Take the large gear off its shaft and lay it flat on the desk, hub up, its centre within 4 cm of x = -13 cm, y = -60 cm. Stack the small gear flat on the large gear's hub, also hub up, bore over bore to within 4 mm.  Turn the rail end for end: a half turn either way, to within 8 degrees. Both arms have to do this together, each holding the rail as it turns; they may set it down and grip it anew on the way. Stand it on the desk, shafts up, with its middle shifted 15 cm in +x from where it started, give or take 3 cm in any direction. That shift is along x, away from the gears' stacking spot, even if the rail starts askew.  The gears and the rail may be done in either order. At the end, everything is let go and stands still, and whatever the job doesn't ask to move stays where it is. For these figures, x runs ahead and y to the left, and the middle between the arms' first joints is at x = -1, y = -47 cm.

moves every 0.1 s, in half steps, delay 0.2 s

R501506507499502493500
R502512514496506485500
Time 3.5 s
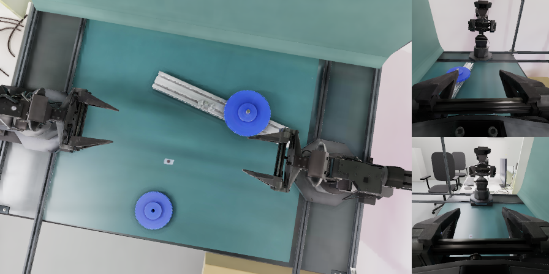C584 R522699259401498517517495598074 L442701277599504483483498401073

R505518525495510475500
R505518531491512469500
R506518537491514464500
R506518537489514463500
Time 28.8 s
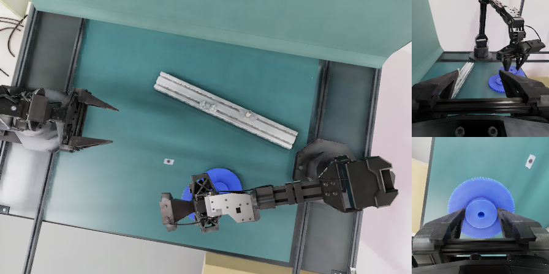C584 R496745228484599496481501598055 L442701277599504483483498401073

R562538524
R538552519
R519558512
R512560508
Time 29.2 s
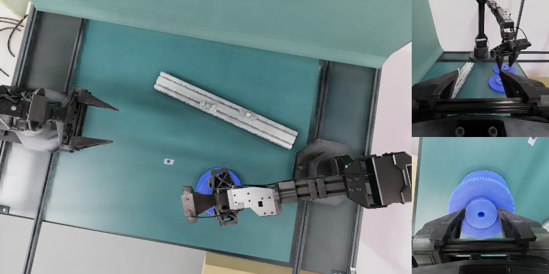C584 R508750231483598497482500598055 L442701277599504483483498401073

R510558507
R510550507501502494490
R508546506501500494490
R505540507501500494490
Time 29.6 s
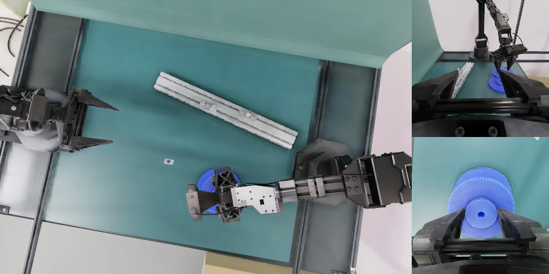C584 R509756232481598496482500598055 L442701277599504483483498401073

R506540505499502493490
R508540506502500492490
R507538508501500494490
R507538508501500494490
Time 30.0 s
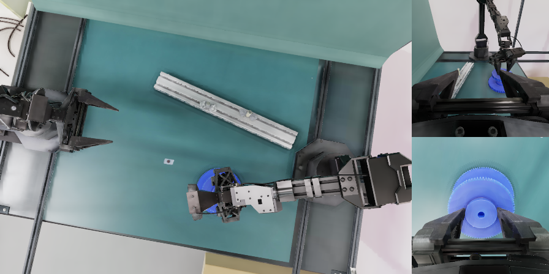C584 R509759231481598496483501598055 L442701277599504483483498401073

R507534508501500494490
R508528506501500494490
R509524509502500492490
R510522507502500492490
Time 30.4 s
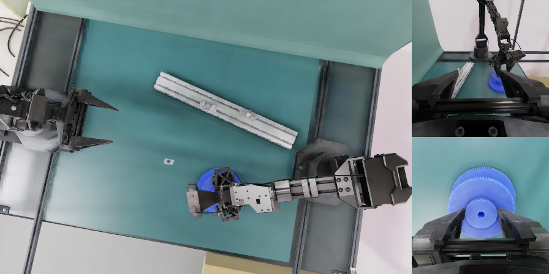C584 R509762232481598496483501598055 L442701277599504483483498401073

R510522507502500492490
R508520506501500494490
R508520506501500494490
R507520508501500494490
R507520508501500494490
R507520508501500494490
R507520508501502494490
R508522506501500494490
R508522506501500494490
R508520506501502494490
R507520508502502492490
R508520506502500492490
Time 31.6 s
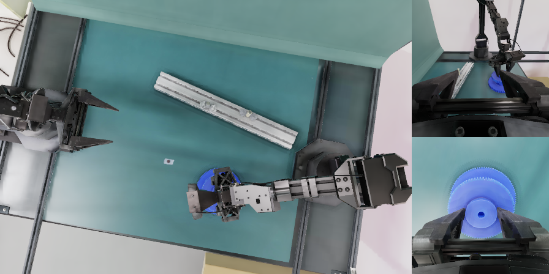C584 R509762232482598496482501598055 L442701277599504483483498401073

R508520506501500494490
R506518505
R505520507501502494490
R506520505501502494490
R505520507501502494490
R505520507501500494490
R505520507501500494490
R505518507501502494490
R506518505501502494490
R505520507501502494490
R503528508501500494490 L506506505504498506500
R501538512501500494490 L511512510506496510500
R499540511 L521520521512492517500
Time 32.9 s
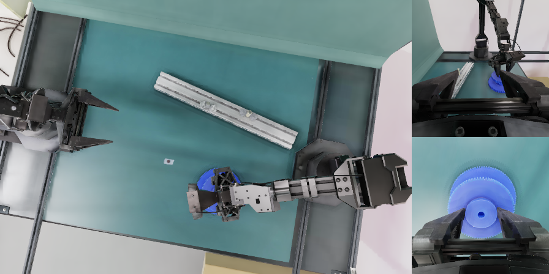C584 R509763232482598496482501598055 L442702277598505483483499401073

R500540513 L529522528514490521500
R504538511501502494490 L533528532518490527500
R506538510501502494490 L534528535519490529500
R509534509502502492490 L535528538518490531500
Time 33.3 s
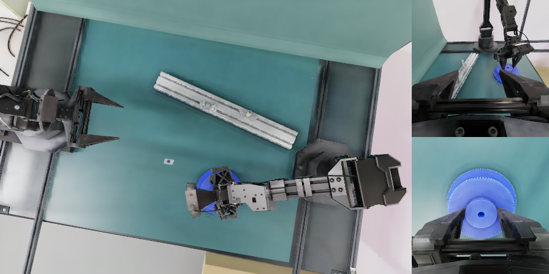C584 R507766232482598496482501598055 L445706280598517488487503401073

R512534508502500492490 L536530536516492530500
R512530508502500492490 L536530536516494530500
R513528506502502492490 L535530538513494531500
R512526508500502491519 L535528538511494532500
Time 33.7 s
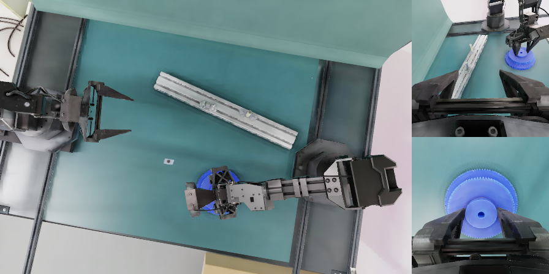C584 R507768232482598496482500598055 L451713286593537496491513401073

R512526508500502491519 L535528538511494532500
R512526508502500492516 L535528538511496532500
R511526510502500492500 L536526536511498532500
R512508513502500492500 L535526538511498532500
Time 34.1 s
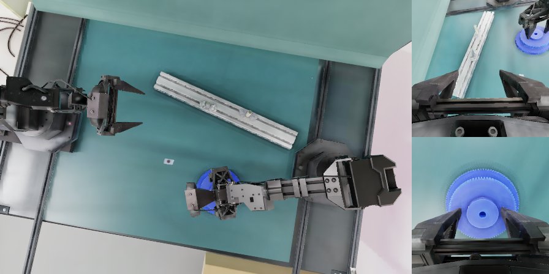C584 R507768232483598496483501599071 L457720291583556502490518402073

R511490510502500492500 L535528538510500534500
R510462512502500492500 L533524537509502531500
R504436511504498493500 L531520536506502528500
R502442510503496495500 L523510525504500520500
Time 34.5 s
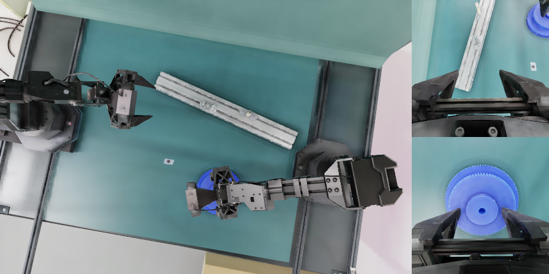C584 R509767232485599496483501598072 L463727297568573506485522404073

R511446523503500495500 L522508522502500519500
R523450538501504494500 L524510523502502519500
R526448546501506494500 L524510528504502520500
R535468555501510494500 L522510527502502519500
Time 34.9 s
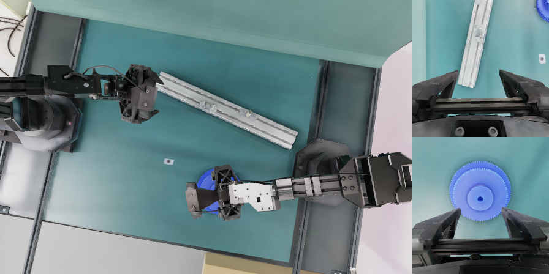C584 R511755234487599497482500598072 L467733302556583507480521404073

R542490563501512494500 L523508525501504521500
R552506571502516492500 L525508526501502521500
R560516572501520489500 L525506526501502521500
R561516571502520487500 L522508527501504521500
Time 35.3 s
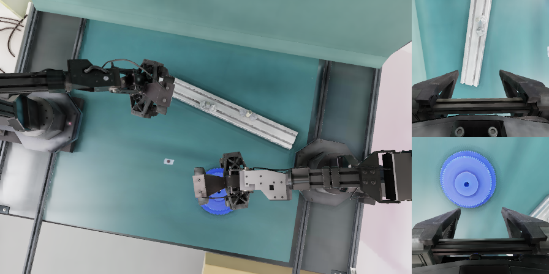C584 R517748244487599498488500599072 L471737306543590507475519405073

R564518570500520487500 L524506528501504521500
R542516546498512490500 L517496520499502511500
R544518546498516490500 L515498519499502511500
R550518552499520488500 L518502518500504513500
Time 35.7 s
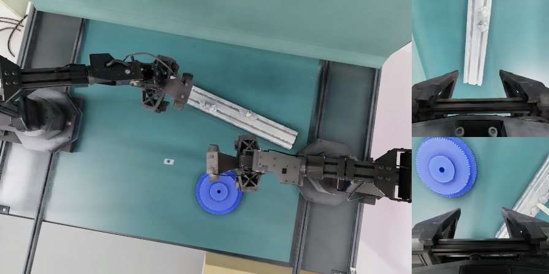C584 R526748257490599501501499600072 L475742310528596505470514406073

R559518565499526488500 L520508523498504517500
R562518569497528487500 L516512521497506519500
R563518567496528487500 L514514521497506519500
R560518563495528488500 L514514516497506519500
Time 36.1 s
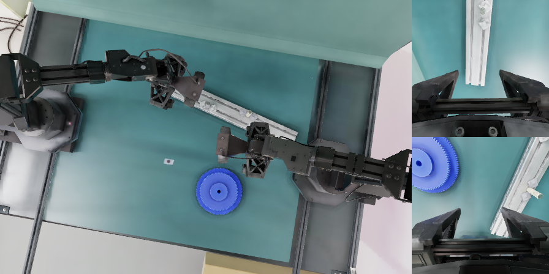C584 R533748265492600502512499599072 L478746312518598504466510407073

R561520562495528488500 L513514513497508519500
R561524562495530488500 L510518512496508518500
R554524554494528490500 L508512511496508516500
R542542537494518490500 L506514510498504508500
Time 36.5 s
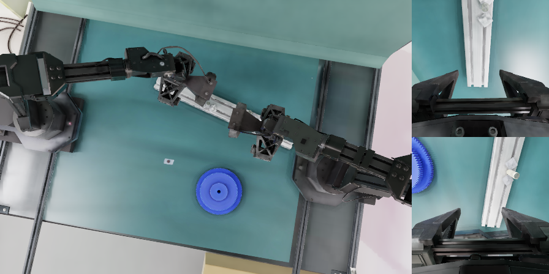C584 R542748277494600502530499595072 L480753314504600501460502408073

R528556521494510490500 L505516507
R521564511494506490500 L506514505
R519558507493504492500 L504510506
R518548504493502492500 L498506504
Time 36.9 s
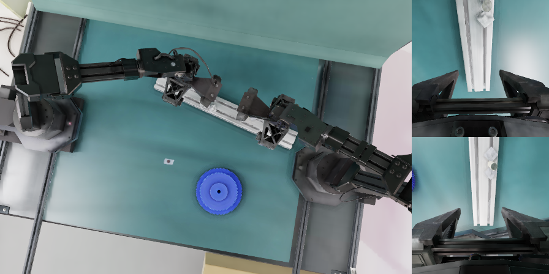C584 R547752284496600503540499591072 L481760315496600500458498409073

R513544500493502492500 L498500504
R511542496493500492500 L498498504
R512540495495500493500 L498496504
R512538495495500493500 L497496505
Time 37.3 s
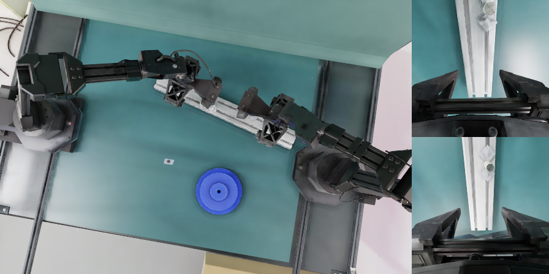C584 R548757285496600502542499591072 L481764315497600500458498409073

R513538493493500492500 L497496505
R513538493493500492500 L496496503
R513534493493500492500 L498490504
R513528493495500493500 L496486503
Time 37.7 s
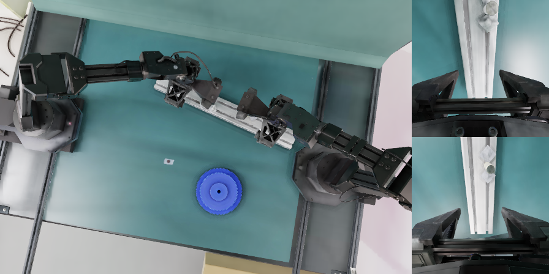C584 R548760285496600502542499591072 L481767315497600500458498409073

R513524493495500493500 L498482504
R512522495495500493500 L498482504
R512520495495500493500 L498482504
R514520494493500492500 L498482504
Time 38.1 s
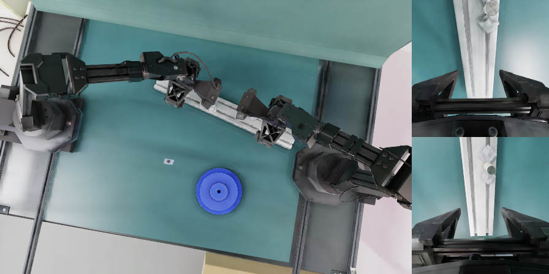C584 R548761285496600503542499591072 L481768315497600500458498409073

R513522493493500492500 L497482501
R513520493493500492500 L496482503
R513520493495500493500 L496482503
R513520493495500493500 L497482501
R513520493495500493500 L498480504
R512518495495500493500 L498480504
R512518495495500493500 L498480504
R512518495495500493500 L498478504
R512518495495500493500 L500478504
R512518495495500493500 L498480504
R512518495495500493500 L498480504
R514520494493500492500 L498480504
R513520493493500492500 L498478504
R510514494494500495500 L498480504
R509512496496502496500 L498480504
R509512496496502496500 L498480504
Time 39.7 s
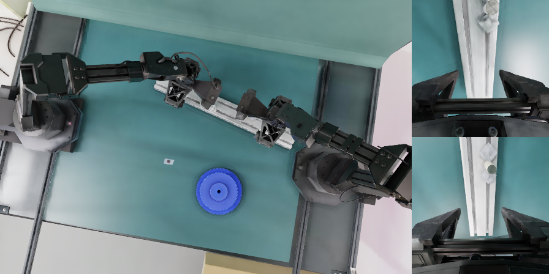C584 R548762285498600502541500591072 L481768315497600500458498409073

R509514496496500496500 L498480504
R509512496496500496500 L499480502
R509514496496502496500 L499480502
R509514496496502496500 L502484501
R509512496496500496500 L502486501
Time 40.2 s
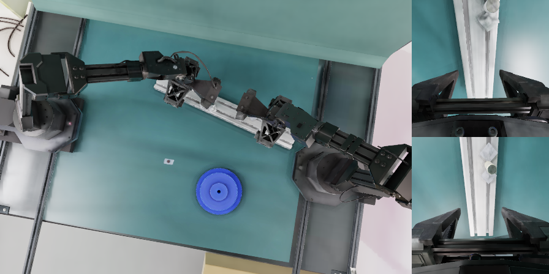C584 R548762285497600501541500591072 L481767316497600500458498409073

R511514496496502496500 L503486499
R509512496496500496500 L502488501
R512528495496500496500 L511494496500500496500
R514542494496500496500 L520502496501500494500
R516550495496500496500 L515514496
R513550496496500496500 L508526493499500497500
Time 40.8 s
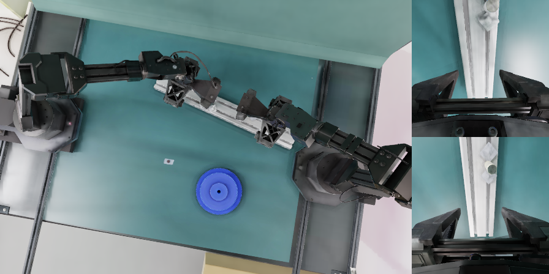C584 R548764285497600501541500591072 L481767316498600500458499409073

R512548495496500496500 L501532494
R511548496496502496500 L499536493
R512546495496500496500 L501534494
R510546494496500496500 L499532493
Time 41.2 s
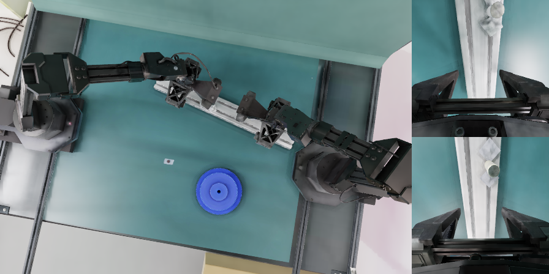C584 R549770285497600501541500591072 L482771316499600500458500409073

R511540492496500496500 L499526493
R511534492 L501520494
R510530494 L501516494
R511526492 L501516494
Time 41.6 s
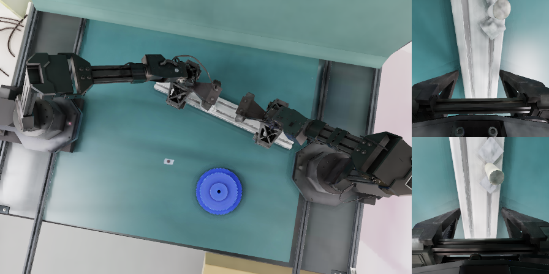C584 R549776285497600501542500591072 L482775316499600500458500409073

R513520493496500496460 L499512493499500502460
R513516491496500496460 L500508496499500502460
R513514493498500495460 L500504496500500500460
R513514493496500494460 L501504498502500501460
